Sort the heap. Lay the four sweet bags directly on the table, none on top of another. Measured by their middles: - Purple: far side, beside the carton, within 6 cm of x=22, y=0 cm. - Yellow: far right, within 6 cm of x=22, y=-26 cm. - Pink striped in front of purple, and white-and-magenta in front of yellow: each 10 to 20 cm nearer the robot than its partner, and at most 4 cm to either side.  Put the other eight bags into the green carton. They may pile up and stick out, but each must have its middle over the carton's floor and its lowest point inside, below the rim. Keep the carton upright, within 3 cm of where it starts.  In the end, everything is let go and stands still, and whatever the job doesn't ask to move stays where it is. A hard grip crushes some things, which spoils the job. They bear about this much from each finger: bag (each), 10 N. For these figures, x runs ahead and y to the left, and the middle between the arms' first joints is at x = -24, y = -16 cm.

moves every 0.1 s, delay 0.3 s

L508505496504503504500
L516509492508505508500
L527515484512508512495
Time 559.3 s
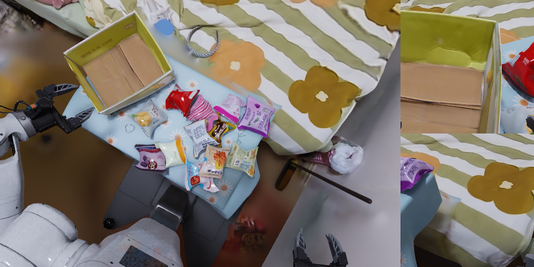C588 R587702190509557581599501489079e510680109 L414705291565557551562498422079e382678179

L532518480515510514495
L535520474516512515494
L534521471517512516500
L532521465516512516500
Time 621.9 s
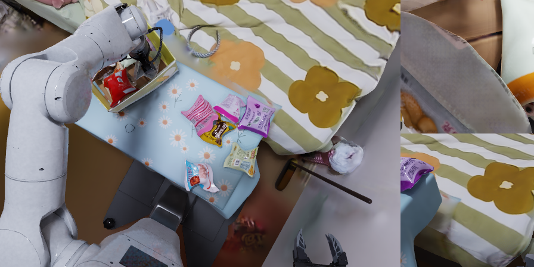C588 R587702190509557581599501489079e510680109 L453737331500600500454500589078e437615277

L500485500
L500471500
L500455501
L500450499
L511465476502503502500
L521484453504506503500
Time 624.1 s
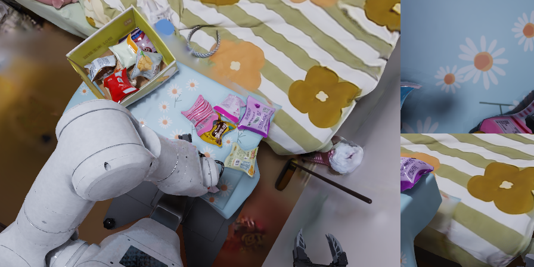C588 R587702190509557581599501489079e510680109 L490729246484597520490478597078e471595251

L518507462501504501500e517527490
L507502487e501517508
hold
hold
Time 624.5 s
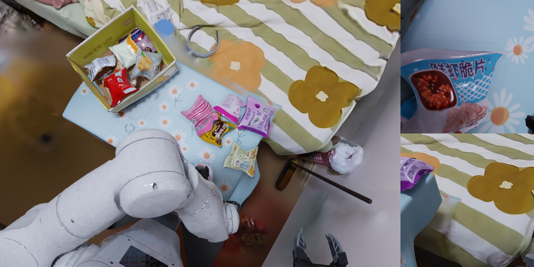C588 R587702190509557581599501489079e510680109 L502733221483595526502474597078e483606244

hold
hold
L498513505
L496525508500501500500
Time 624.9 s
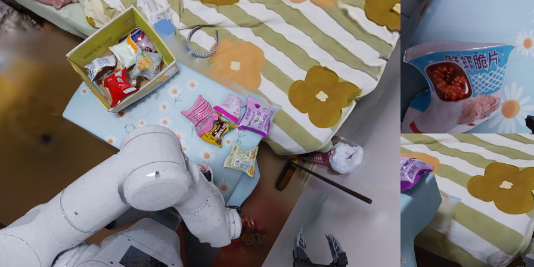C588 R587702190509557581599501489079e510680109 L502733221483595525501475597078e483610246

L492534511e495540519
L491536511e491547524
L490532505
L493523503
L496517505e489528512
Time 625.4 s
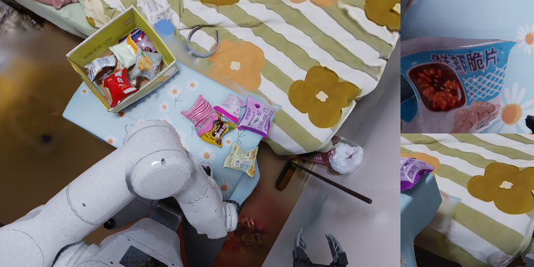C588 R587702190509557581599501489079e510680109 L501743225484595526502474597078e482619249

L496516505e486531515
L496510499499499501495
L499504497499500501495
L500501498499500500494
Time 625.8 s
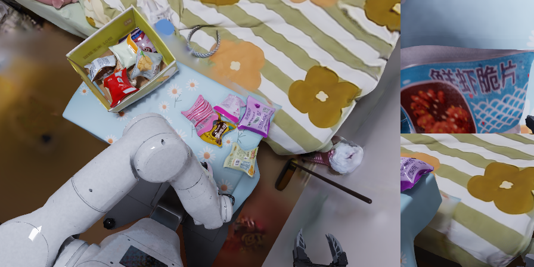C588 R587702190509557581599501489079e510680109 L499752227483595526502474596078e479630254

L500500498499500500494
L500500498500500500494
L500500498500500500494
L500500499500500500495
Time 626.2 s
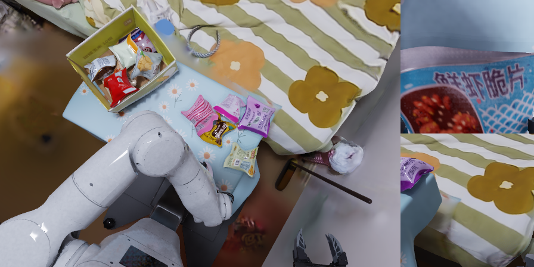C588 R587702190509557581599501489079e510680109 L498753227483595526502474597073e478634255

L499500499500499500495
L499491500500499500507
L500481500
L502469503e488489514
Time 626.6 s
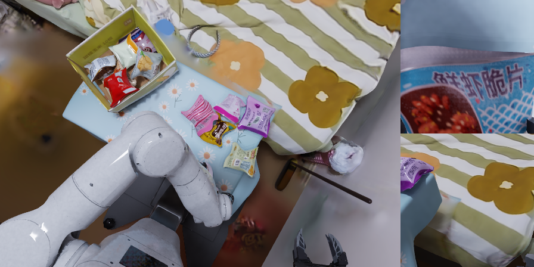C588 R587702190509557581599501489079e510680109 L498753227483595526502474597072e477633256

L502463503e484487517
L502477500
L503491501
L501498503
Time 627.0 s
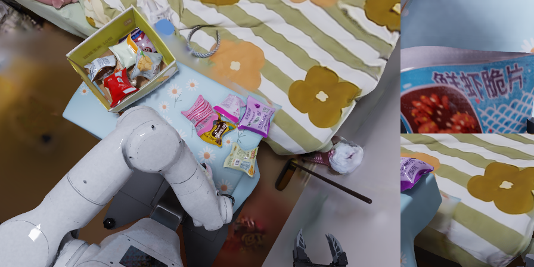C588 R587702190509557581599501489079e510680109 L498743226482595525501475597072e475630258

L501498503
L501499503
L500499503
L500499502
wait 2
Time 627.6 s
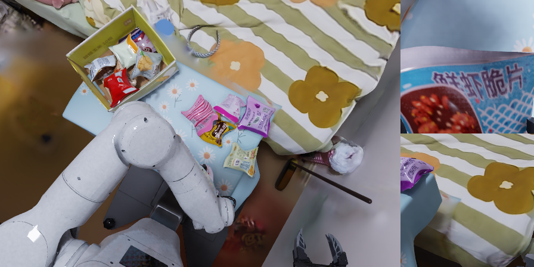C588 R587702190509557581599501489079e510680109 L498741226482595525502475597072e474629260

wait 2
L493495512499497499500
L487490524499494499500
L481484538500490498500
L475480545499487498500
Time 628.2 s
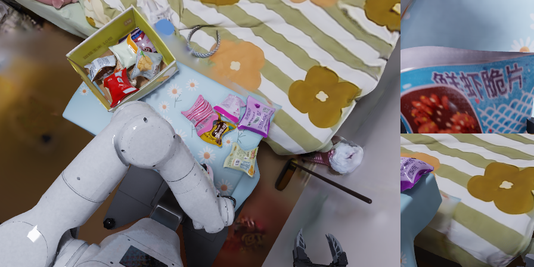C588 R587702190509557581599501489079e510680109 L497740228482595524500476597072e470627262

L471478552499486498500e441480531
L471477553500486498500e435483526
L471477551499485497500
L472476552499485497500
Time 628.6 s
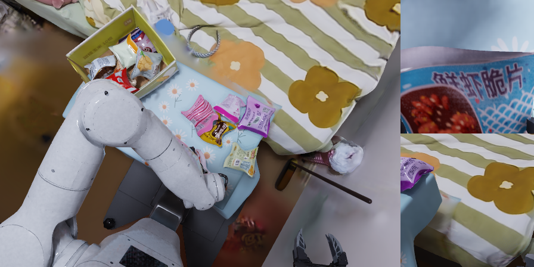C588 R587702190509557581599501489079e510680109 L488733245481596520483477596072e454619272

L470477554500485497500
L470477554500485497500
L469478554499484498500e442494496
L471478556499484497500e448498493
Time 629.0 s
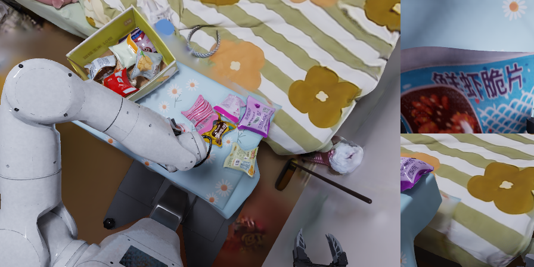C588 R587702190509557581599501489079e510680109 L476723266481597514462479590072e428613277

L471483556499483497500
L470487558500483497500
L468492559500483497500
L467494559500483498500
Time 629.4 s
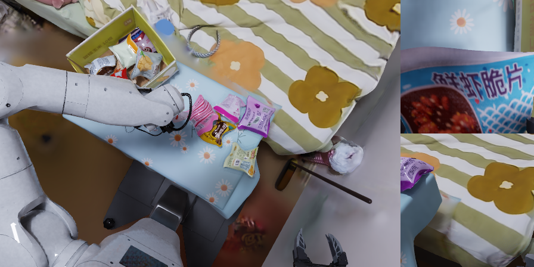C588 R587702190509557581599501489079e510680109 L463715287482598508443483580072e408611276

L467499559500485498500
L467504558499486498500
L464510557499488500500
L461512561501490502500
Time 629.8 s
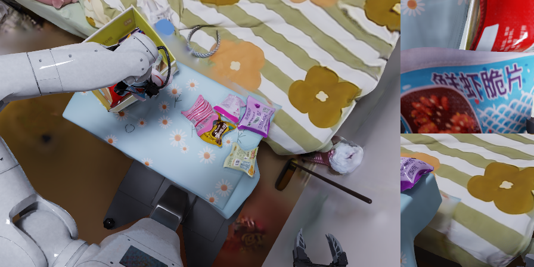C588 R587702190509557581599501489079e510680109 L452713310486599503426487566072e402610274

L461518558501492501500
L461521556501493501500
L468525543500494502500e534534511
L474527533500495503500e531540508
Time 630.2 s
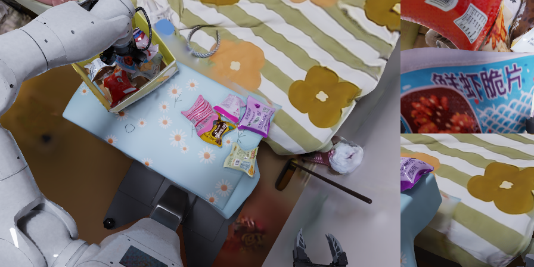C588 R587702190509557581599501489079e510680109 L440717333489599500417491556072e412610276

L485528516500498502500
L490526506
L497516499500500501514
L499506499500500501507
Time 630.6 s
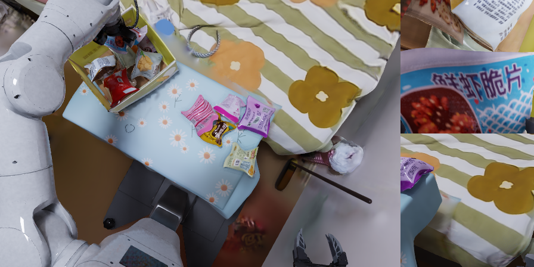C588 R587702190509557581599501489079e510680109 L431727346488599499414491550072e423621279

L501501500500500500505
hold
hold
hold
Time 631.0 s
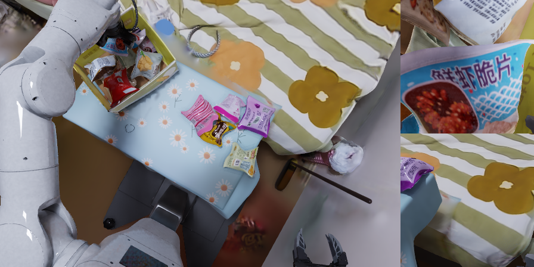C588 R587702190509557581599501489079e510680109 L430731346487599499414490550078e424626280

hold
hold
hold
hold
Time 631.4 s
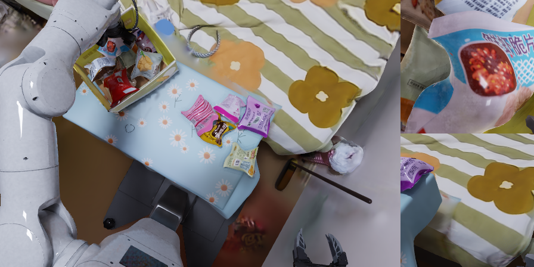C588 R587702190509557581599501489079e510680109 L430731346488599499414490550078e424625280

L503486498
L507473497500501500500
L524473484499507497500
L537483469497512496500
L546489458495515495500e509464493
L550489457495516494500e514467492
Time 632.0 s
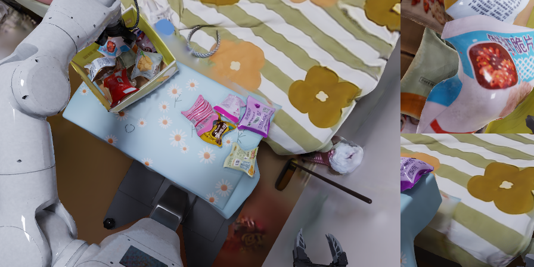C588 R587702190509557581599501489079e510680109 L434724343488599499416491553078e424618279

L547491456496516495500
L546494456496516495500
L549497455495516495500
L550500456495516494500
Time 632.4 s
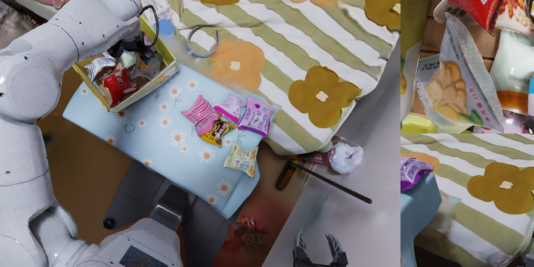C588 R587702190509557581599501489079e510680109 L454721326495600494429501570078e427607276

L550502456496516494500
L549503455496516494500e525494494
L550505455496517494500e529497494
L547506456496516495500
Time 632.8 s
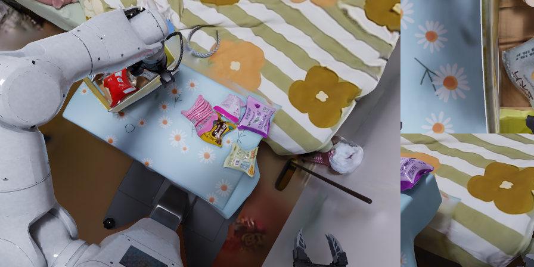C588 R587702190509557581599501489079e510680109 L473721309501599488446511584078e433602274

L547510456495516495500
L548513455495516495500
L548514456496515495500
L548513456496515495500
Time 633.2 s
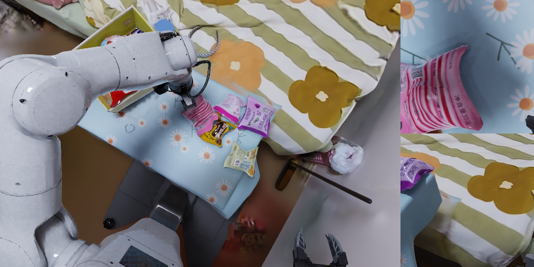C588 R587702190509557581599501489079e510680109 L494723291506598481469520593078e444603272

L548513456495516495500
L549513457495516494500
L549514457496515494500
L548514457496515494500
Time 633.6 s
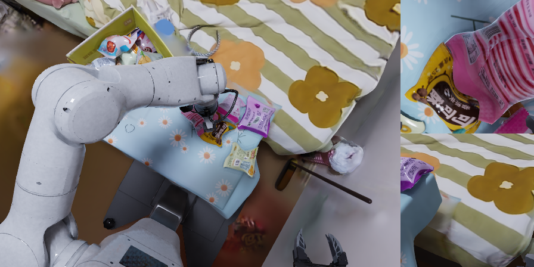C588 R587702190509557581599501489079e510680109 L513729273507596473491527596078e456610269

L548513457495516494500e530534483
L548513458496515495500e529538479
L531508474497508497500
L511503490
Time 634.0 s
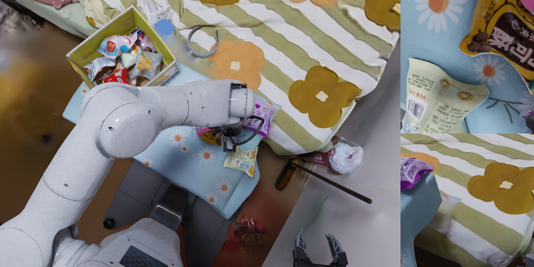C588 R587702190509557581599501489079e510680109 L533734256508594466516533593078e468620264

L500501505
L499500503
L499500503
L499501503
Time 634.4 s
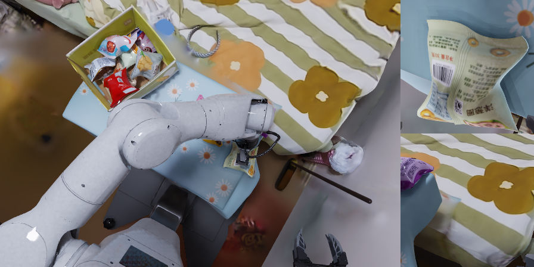C588 R587702190509557581599501489079e510680109 L541736249508592462523535591078e474627260

L499501502
hold
hold
hold
L501512495501499499500
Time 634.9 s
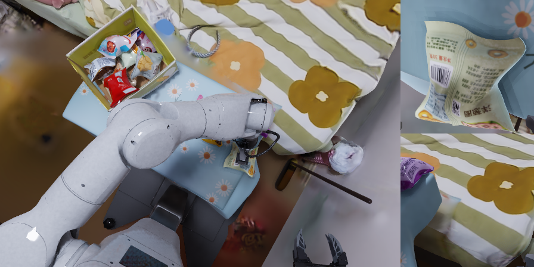C588 R587702190509557581599501489079e510680109 L540736249508592462523535591078e474628260

L502524490
L501532482
L504534482500500500500
L502529487
L501522489e500524495
L502517494e498520497
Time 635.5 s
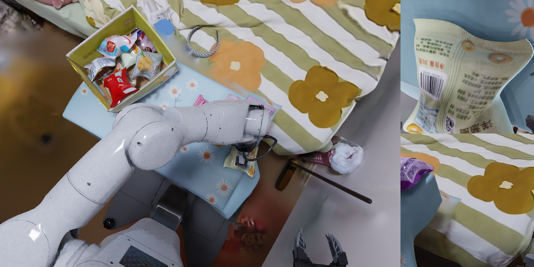C588 R587702190509557581599501489079e510680109 L542747246509593464523533592078e475635258

L504513490
L502507493499499500495
L501503496499500500495
L501500498500500500494
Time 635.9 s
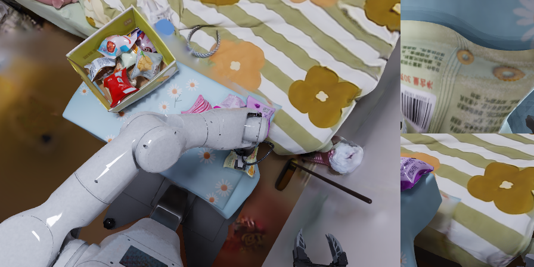C588 R587702190509557581599501489079e510680109 L542754243509593465523532592078e476642256

L501500498500500500494
L501499497499500500494
L501499497499500500494
L501500499500500500494
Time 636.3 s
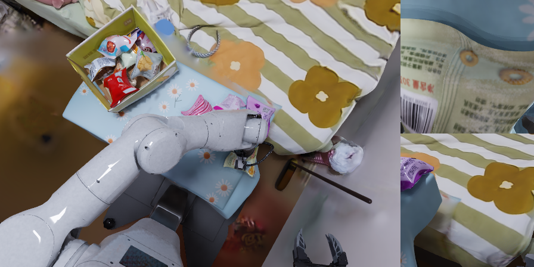C588 R587702190509557581599501489079e510680109 L542755243509593465523532592072e476644255

L500500499500500500494
L500500499500500500495
L500500499500500500495
L500490500500500500507
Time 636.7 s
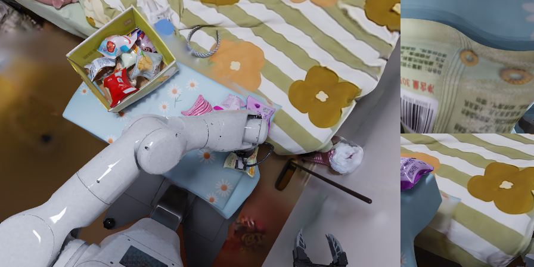C588 R587702190509557581599501489079e510680109 L542755242509593465523533592069e476643255

L500481500
L502469502
L501462502
L501474502e493483510
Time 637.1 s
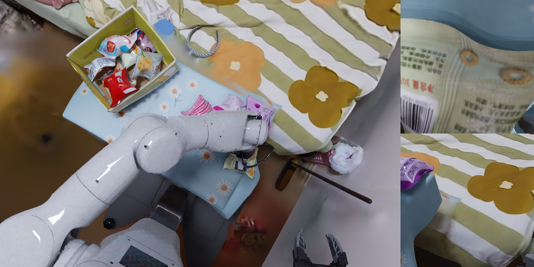C588 R587702190509557581599501489079e510680109 L542753241508593464523533592069e476642256

L501490502e495496505
hold
hold
hold
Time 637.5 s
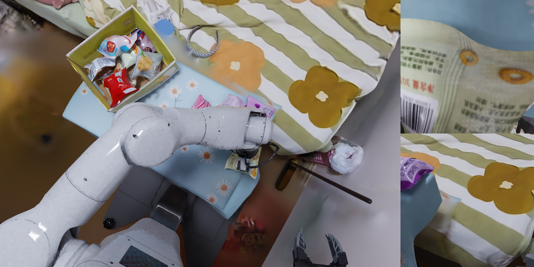C588 R587702190509557581599501489079e510680109 L542742242509593465523533592069e473633260

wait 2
L489496509500499500500
L478491518500498500500
L467484530501497500500
L460481534502496500500
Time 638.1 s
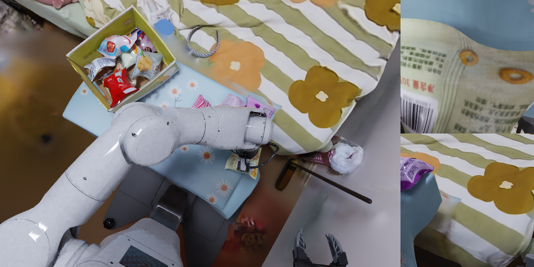C588 R587702190509557581599501489079e510680109 L540742242509593464523533592069e470632262

L454479539502496501500
L452478539501496501500
L451478541502496501500
L451479541502496501500
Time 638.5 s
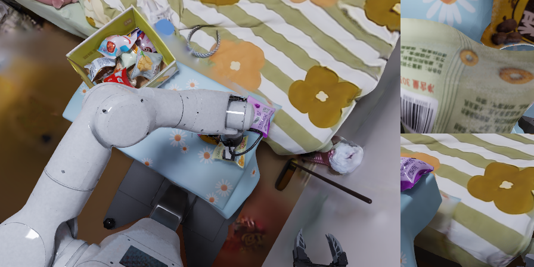C588 R587702190509557581599501489079e510680109 L525736255510594466518532593069e458623270

L452478541502496500500
L451478541502496500500
L451479541502496501500
L451480541502496501500e456487501
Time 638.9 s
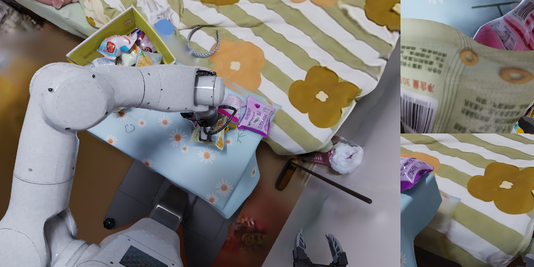C588 R587702190509557581599501489079e510680109 L505728271511594469513530595069e441613276

L451481542502495501500e457491500
L451482541502495500500
L452483543502495500500
L450484544502495500500
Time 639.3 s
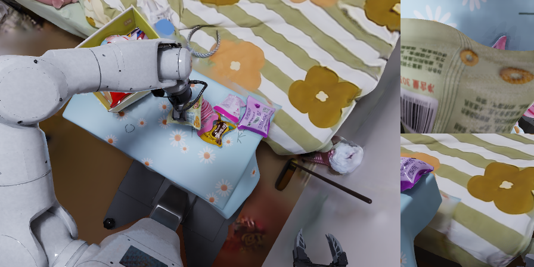C588 R587702190509557581599501489079e510680109 L484720287511595471507528596069e425606276

L451490544502495501500
L451494543502496501500
L454501540502497500500
L456506538502497500500
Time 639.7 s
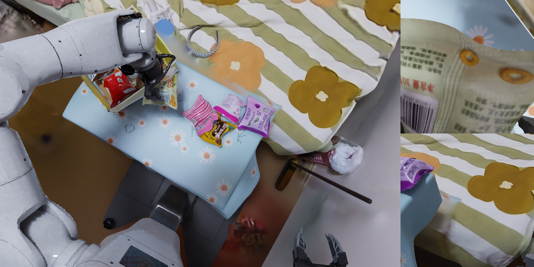C588 R587702190509557581599501489079e510680109 L467715301512596473503526596069e415604275

L456511535501497501500
L456513535501497501500
L459515532501497501500
L462517529
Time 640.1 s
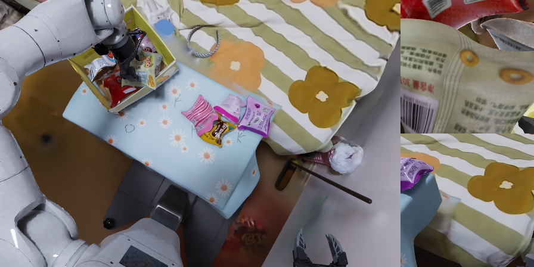C588 R587702190509557581599501489079e510680109 L448716318513596476500524597069e410609276

L475520518
L489523510
L500514502500500500514
L500505500500500500511
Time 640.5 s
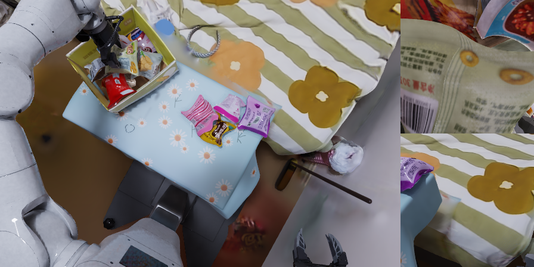C588 R587702190509557581599501489079e510680109 L433723329513597477497523597069e411617278

L501499501500499500507
hold
L501499501
L502499501
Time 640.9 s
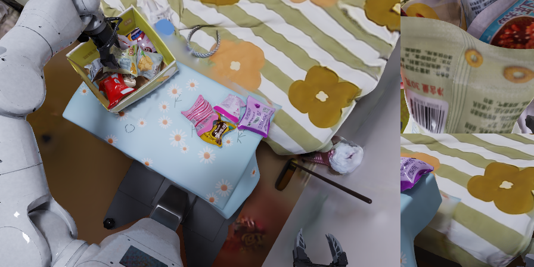C588 R587702190509557581599501489079e510680109 L432726329512597477497523597078e412622278

hold
hold
hold
hold
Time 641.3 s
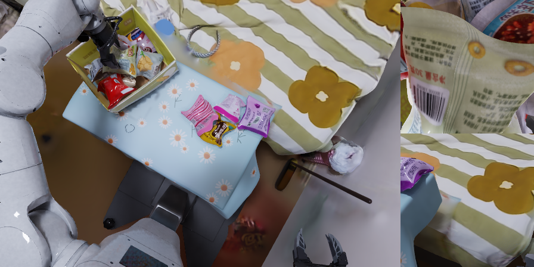C588 R587702190509557581599501489079e510680109 L433726330513597477496523597078e412621278

L498486503
L496472506
L492470498502490500500
L489476485503480500500
L489482473502476499500
L492484471503475499500
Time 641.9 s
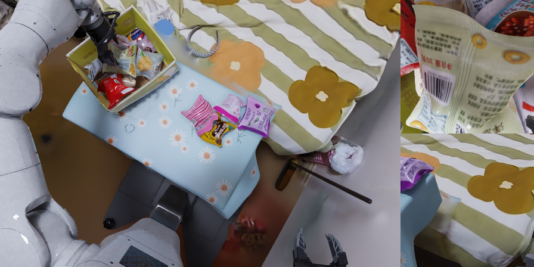C588 R587702190509557581599501489079e510680109 L432718330514597479490522597078e407616276

L492486469503475499500
L494487469503475498500
L495488469503475498500
L495488469503475498500
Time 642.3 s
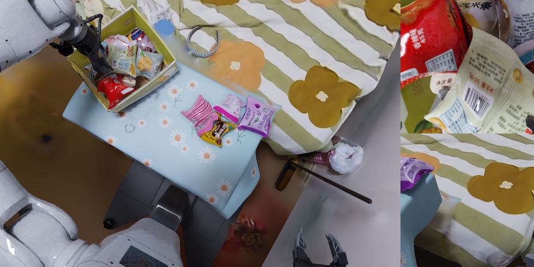C588 R587702190509557581599501489079e510680109 L426713320519598490454518587078e387609265

L498487471503475497500e467501460
L497487471503474498500
L487488468503472501500
L483490466503472502500e512437471
